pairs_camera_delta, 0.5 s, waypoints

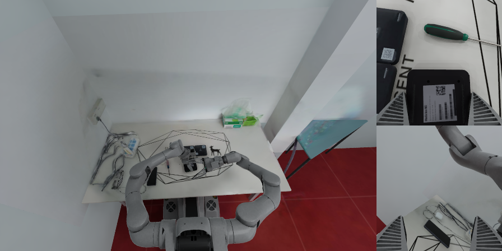R 14 317 1096, -96 28 -1, -28 -96 5, 117. L 19 336 1339, 30 59 75, 19 74 -65, 105. Camera 1258, -2 -66 -75

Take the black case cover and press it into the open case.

R: position x=+0 y=+0 z=+0 rotation rx=+0.0 ry=-0.1 rz=+0.0 grip=+2 | L: position x=-1 y=+5 z=+2 rotation rx=-0.2 ry=-0.1 rz=+0.0 grip=-15
